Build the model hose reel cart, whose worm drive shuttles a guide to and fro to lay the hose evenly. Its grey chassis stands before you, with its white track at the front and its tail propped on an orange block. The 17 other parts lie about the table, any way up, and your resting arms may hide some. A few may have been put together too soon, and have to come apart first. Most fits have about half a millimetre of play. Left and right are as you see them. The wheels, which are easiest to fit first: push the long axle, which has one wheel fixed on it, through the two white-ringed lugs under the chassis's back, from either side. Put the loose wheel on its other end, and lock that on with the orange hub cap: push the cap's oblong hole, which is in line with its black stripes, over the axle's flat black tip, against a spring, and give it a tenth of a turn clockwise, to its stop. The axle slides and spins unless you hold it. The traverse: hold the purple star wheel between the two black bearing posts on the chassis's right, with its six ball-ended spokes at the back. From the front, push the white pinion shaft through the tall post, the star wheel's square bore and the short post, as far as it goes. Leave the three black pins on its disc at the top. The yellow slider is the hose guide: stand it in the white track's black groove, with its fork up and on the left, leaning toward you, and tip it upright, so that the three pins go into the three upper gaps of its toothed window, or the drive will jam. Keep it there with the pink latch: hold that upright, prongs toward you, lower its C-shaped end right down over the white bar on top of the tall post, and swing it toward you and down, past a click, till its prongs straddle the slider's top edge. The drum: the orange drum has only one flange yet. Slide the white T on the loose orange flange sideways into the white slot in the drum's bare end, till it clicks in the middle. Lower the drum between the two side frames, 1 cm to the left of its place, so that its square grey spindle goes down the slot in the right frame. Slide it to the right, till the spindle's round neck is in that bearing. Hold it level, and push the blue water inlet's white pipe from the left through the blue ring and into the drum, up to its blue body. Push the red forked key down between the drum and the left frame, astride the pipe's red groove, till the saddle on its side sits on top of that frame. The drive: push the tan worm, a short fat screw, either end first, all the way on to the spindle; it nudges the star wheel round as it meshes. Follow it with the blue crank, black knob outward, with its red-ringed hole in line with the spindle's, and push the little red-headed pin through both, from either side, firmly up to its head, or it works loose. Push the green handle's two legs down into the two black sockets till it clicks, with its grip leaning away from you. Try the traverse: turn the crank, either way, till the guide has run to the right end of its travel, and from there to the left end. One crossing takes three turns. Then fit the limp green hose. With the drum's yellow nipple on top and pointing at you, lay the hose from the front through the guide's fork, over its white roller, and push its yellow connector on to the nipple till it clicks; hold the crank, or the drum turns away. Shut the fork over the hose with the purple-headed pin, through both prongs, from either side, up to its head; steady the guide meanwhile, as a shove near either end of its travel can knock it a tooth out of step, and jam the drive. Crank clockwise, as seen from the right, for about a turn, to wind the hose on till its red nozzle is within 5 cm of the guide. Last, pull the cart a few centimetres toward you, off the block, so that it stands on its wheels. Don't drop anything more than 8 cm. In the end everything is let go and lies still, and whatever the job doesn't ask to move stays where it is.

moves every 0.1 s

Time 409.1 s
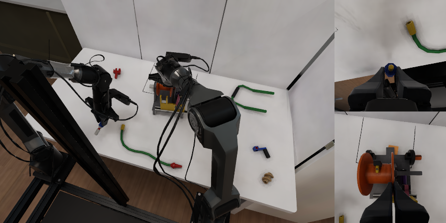C555 R505653397507587549599501485003 L433675361485596477584500445020

L520503511499473495490
L520503512499473495490
L520502513499474495490
L520502514498473495490
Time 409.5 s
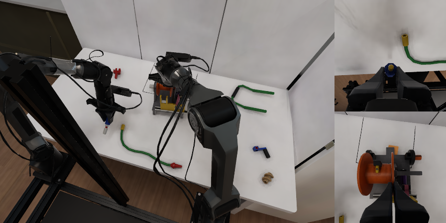C555 R505653397507587549599501485003 L439675363496596472595495470020

L519501515498473496490
L519501516498473496490
L519500517498473496490
L519500518497473495490
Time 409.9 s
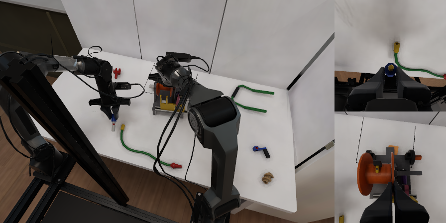C555 R505653397507587549599501485003 L445674367508595469600491497019

L519500519497474495490
L518499520496474496490
L518499521496473496490
L517498522496473496490
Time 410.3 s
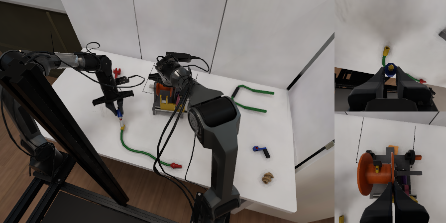C555 R505653397507587549599501485003 L451672372520593468596488524019

L516498523496473496490
L516498524495473496490
L516497526495473496490
L515497526495474495490
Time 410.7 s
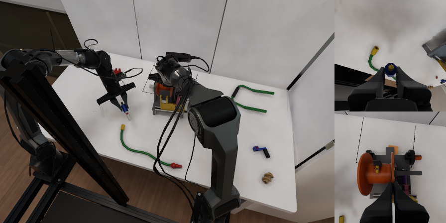C555 R505653397507587549599501485003 L455671376530590469587487547019

L514496527494474495490
L513496528494474495490
L512495530493473496490
L512495530493474495490
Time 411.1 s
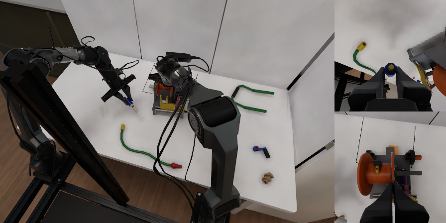C555 R505653397507587549599501485003 L460668384544585472569488571019

L511495531493474495490
L510495531493474495490
L509494533492474495490
L508493534492474495490
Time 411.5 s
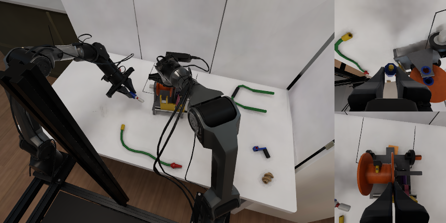C555 R505653397507587549599501485003 L464665393555581477549492587019

L506493534491474494490
L505493534491474494490
L504493535491475494490
L504493536491475494490
